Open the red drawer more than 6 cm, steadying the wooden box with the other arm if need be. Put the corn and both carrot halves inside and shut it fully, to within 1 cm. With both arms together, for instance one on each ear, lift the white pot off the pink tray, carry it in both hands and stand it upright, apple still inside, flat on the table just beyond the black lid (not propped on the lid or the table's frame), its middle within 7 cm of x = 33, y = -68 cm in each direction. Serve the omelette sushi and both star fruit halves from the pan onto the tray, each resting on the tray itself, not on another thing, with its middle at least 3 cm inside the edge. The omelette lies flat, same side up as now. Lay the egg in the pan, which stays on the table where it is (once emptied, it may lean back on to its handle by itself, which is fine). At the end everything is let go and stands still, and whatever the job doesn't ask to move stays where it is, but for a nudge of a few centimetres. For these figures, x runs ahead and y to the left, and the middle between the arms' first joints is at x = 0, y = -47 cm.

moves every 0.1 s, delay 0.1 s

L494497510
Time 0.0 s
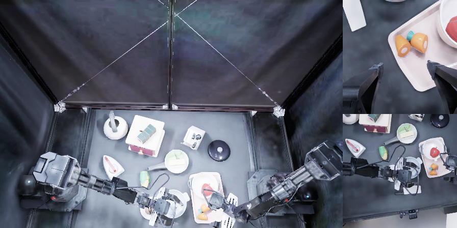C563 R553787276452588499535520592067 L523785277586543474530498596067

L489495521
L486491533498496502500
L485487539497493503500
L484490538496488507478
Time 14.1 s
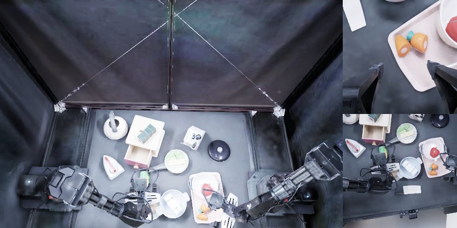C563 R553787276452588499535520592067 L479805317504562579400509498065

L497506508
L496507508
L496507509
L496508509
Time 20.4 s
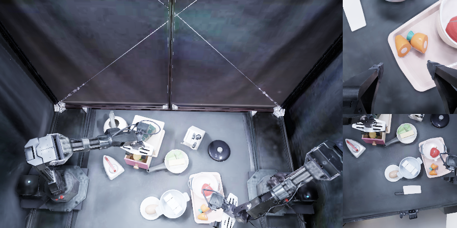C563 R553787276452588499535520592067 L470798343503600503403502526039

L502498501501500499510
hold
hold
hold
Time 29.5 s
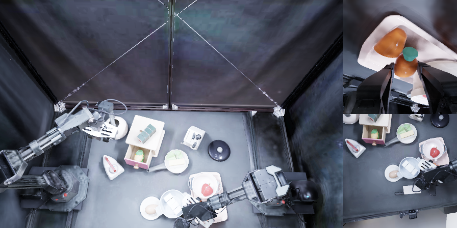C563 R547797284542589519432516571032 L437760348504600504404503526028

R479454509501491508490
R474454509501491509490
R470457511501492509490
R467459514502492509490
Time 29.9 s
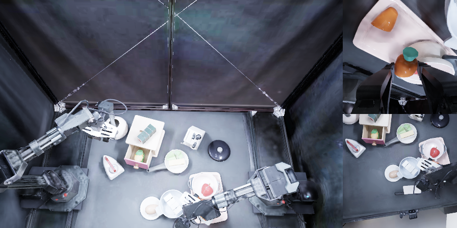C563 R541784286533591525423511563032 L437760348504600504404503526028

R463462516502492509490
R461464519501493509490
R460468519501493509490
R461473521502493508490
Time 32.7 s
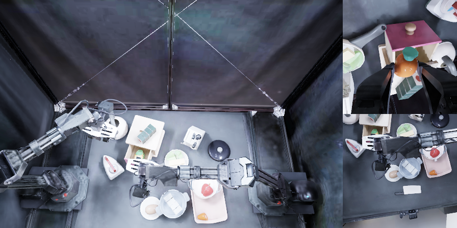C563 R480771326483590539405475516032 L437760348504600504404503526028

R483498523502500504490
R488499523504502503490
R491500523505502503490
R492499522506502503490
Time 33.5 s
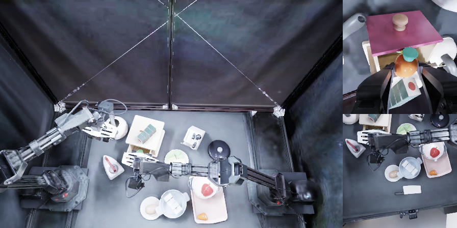C563 R474780337484586548404474514032 L437760348504600504404503526028

R494508525505504502490
R495508524505504502490
R497507522504503501490
R498503518502503501490
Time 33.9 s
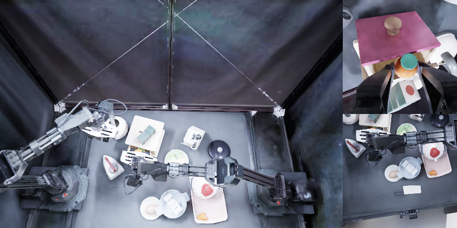C563 R472783341484583554405473514032 L437760348504600504404503526028

R499505515501503501490
R500506513
R500508513501502500490
R500509514
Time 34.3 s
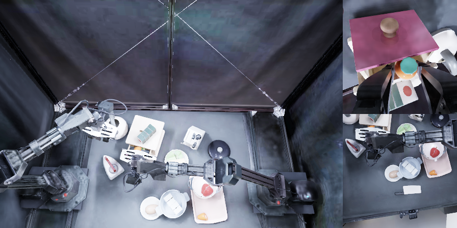C563 R471784343484582555405472513031 L437760348504600504404503526028

R501510515501503500490
R501511517501504500490
R502510517501503500490
R503508517500503500490
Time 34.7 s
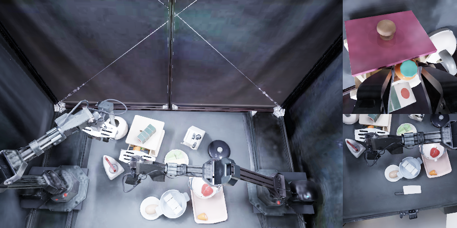C563 R470785343483580557405471513031 L437760348504600504404503526028

R505509516499504499490
R506508516499504499490
R505507515499503499490
R505508515499503499490
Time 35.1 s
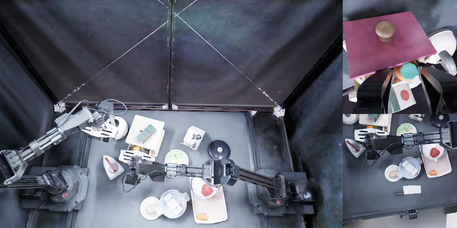C563 R470785343483580557405471513030 L437760348504600504404503526028

R506508515499503499490
R506507515499503499514
R505507515499503500511
R505506516499504500509
R502497509
R499492502
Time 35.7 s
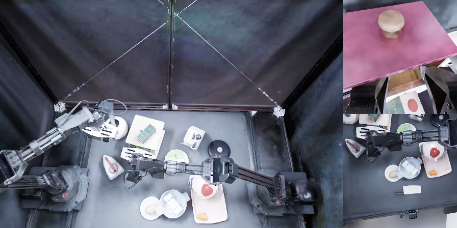C563 R472790347486582556405473516040 L437760348504600504404503526028

R498491500
R498492501
R498492501
R498492501
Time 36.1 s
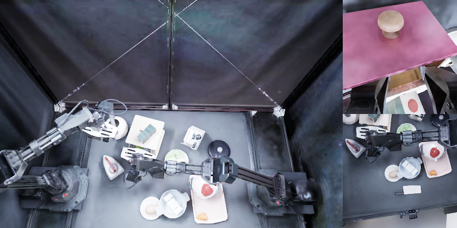C563 R472789347487582556405473517040 L437760348504600504404503526028

R499493501
R498493501
R499495501
R499495501
R500497501
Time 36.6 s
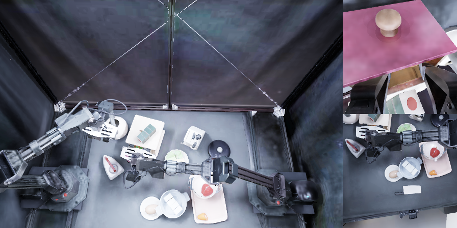C563 R471789347486581557405472517040 L437760348504600504404503526028

R500496501
R500498501
R500498501
hold
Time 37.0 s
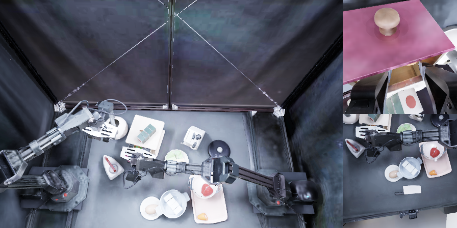C563 R471788347486581557406472516040 L437760348504600504404503526028

hold
R502491494
R504484486
R507475478
R509474473
R516478468
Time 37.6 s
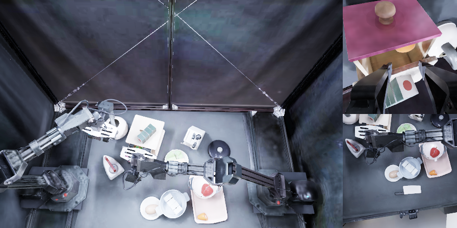C563 R473778344485581557406470517040 L437760348504600504404503526028

R521485464
R525493461
R528499462499498498500
R530504462494503499507
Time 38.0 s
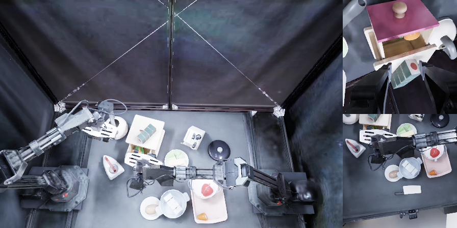C563 R481772333485581557406470518040 L437760348504600504404503526028

R531506462488508501507
R533509463485512502500
R533512463484513503500
R534515463484513502500
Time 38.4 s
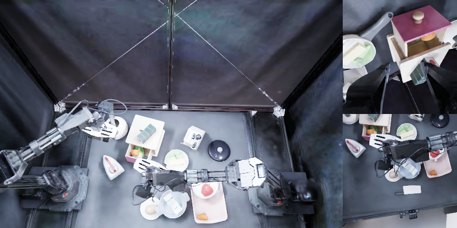C563 R491770323487588546412468536047 L437760348504600504404503526028

R534515463484512502500
R534516463484512503500
R534518464483512503500
R535519464483512503500
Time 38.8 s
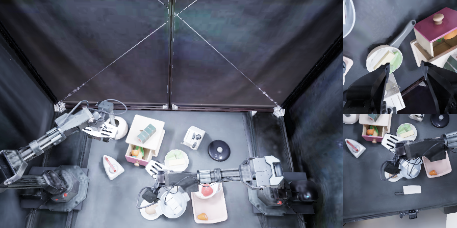C563 R502770313486594532423470556047 L437760348504600504404503526028

R536520465483512502500
R535522464483512502500
R536523465483512502500
R536523465483512502500
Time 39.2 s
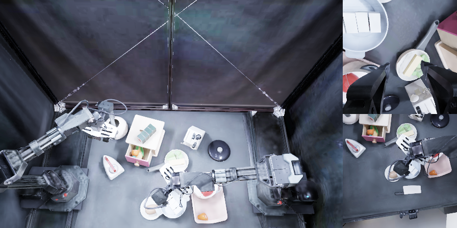C563 R513771305483597515435477573047 L437760348504600504404503526028

R536523466483513502500
R536526467484513502500
R537527467484513501500
R537528467483512501500
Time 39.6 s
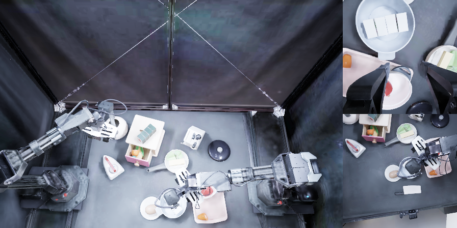C563 R524774296477597500451488586047 L437760348504600504404503526028

R537529468483512501500
R537530470483513502500
R536530470483513501500
R526526478489509499500
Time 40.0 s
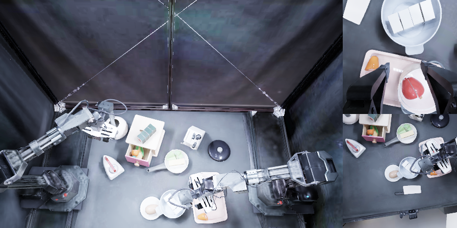C563 R535779288468593485466503594047 L437760348504600504404503526028

R523525481490508498500
R524526481490507498500
R525526481490507498500
R520523485493505497500
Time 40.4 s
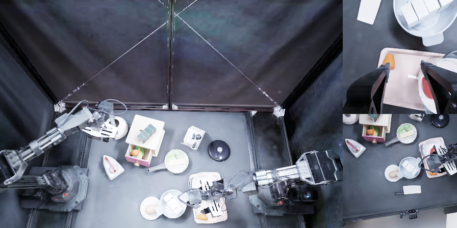C563 R541782284462590478475513596047 L437760348504600504404503526028

R518523487495503496500
R517523488497502496500
R516523489497502496500
R515521490498501495500
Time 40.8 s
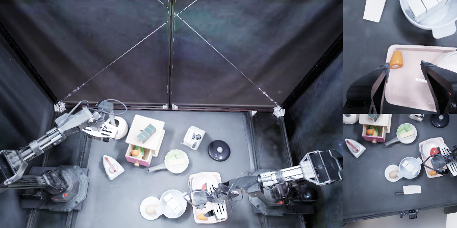C563 R544784281459588475478517596047 L437760348504600504404503526028

R514520491498501495500
R514520492498501495500
R514520492498501495500
R515521493498501495500
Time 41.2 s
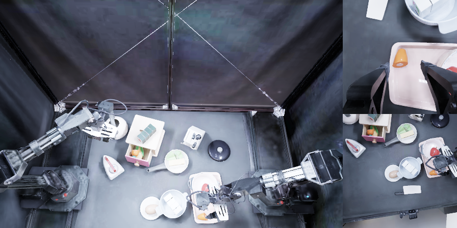C563 R546785280458587474480519596047 L437760348504600504404503526028

R513519493499501495500
R511518495500500495500
R510517496500499494500
R510517497500499494500
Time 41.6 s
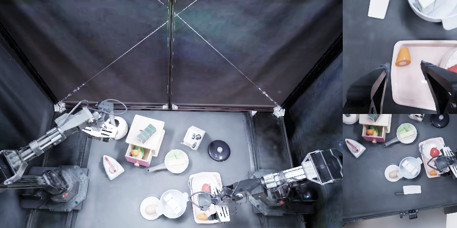C563 R546786279457586473481520596047 L437760348504600504404503526028

R510517498500499494500
R509517498500500494500
R508514498501500495500
R505509498
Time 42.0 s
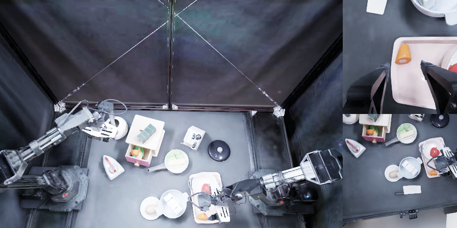C563 R548789278461588473482521596047 L437760348504600504404503526028

R503505499
R501503500
hold
hold
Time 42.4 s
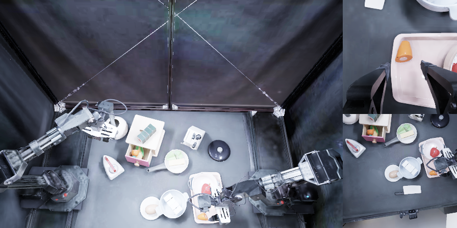C563 R549790278462589474481521596047 L437760348504600504404503526028

hold
hold
hold
R498504499500505500500
R494508498501511500500
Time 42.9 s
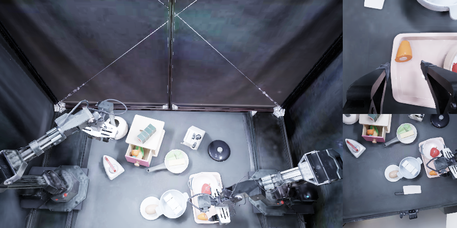C563 R548791278462589474484521597047 L437760348504600504404503526028

R495512498500512501500
R494511498500510503500
R495513498500506502500
R497513498
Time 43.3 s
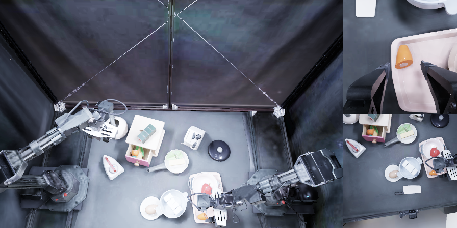C563 R546795277457588480498522598047 L437760348504600504404503526028

R498512499
R499507500
R500506499
R500506499
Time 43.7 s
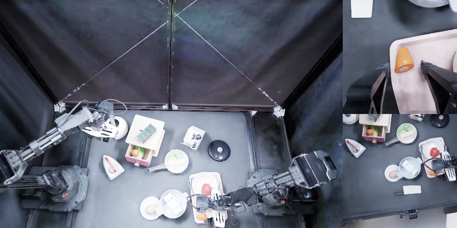C563 R546798277457588480498521598047 L437760348504600504404503526028

R500507499
R500507499
R500507499
R500505499
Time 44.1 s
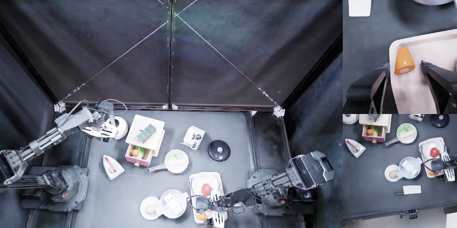C563 R545800276457588480498521598047 L437760348504600504404503526028

R500502500
hold
hold
hold
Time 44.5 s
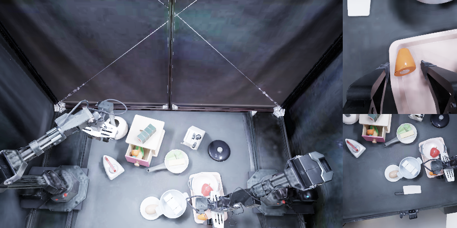C563 R545801276457588480498521598047 L437760348504600504404503526028

hold
hold
R501500501501500500460
R500500500500500500460
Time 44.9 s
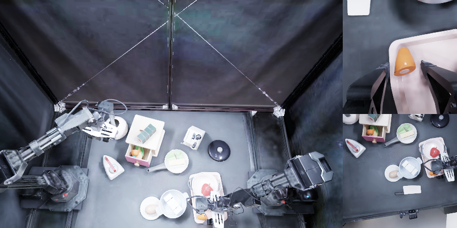C563 R545801276457588480498521598033 L437760348504600504404503526028

R500500500500499500468
R500500500500500500472
R500500501500501500472
R499500501500501500472
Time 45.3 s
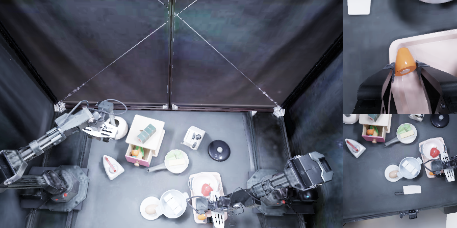C563 R546801276457588480498521598030 L437760348504600504404503526028

hold
hold
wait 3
R500488500
R500476501
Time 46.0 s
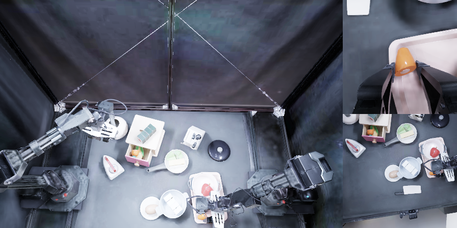C563 R546801276458589481499521598030 L437760348504600504404503526028

R491465507503496500490
R482459512505492501490
R475462521508489500490
R471465525509488499490
